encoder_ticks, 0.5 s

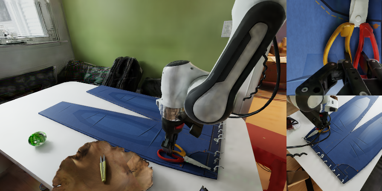R joints 19 33 5 -125 -7 159 9, 490 239 23, -1 0 -100, -37 93 0, 22. Camera 240 560 452, 71 -56 -43, -62 -78 -3
2269,2422,2109,625,1966,3858,2145,22

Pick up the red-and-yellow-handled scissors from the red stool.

2268,2418,2109,622,1965,3856,2143,0
